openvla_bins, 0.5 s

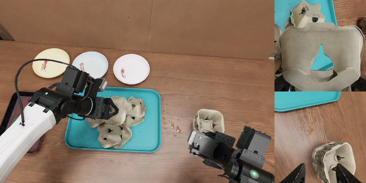R 220 159 654, -22 -16 96, 36 -93 -7, 37. L -101 67 694, 56 21 80, 82 0 -58, 69. Camera 847, 2 -47 -88

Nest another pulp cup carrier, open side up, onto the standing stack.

85 135 107 133 61 148 103 153 127 117 129 172 69 76
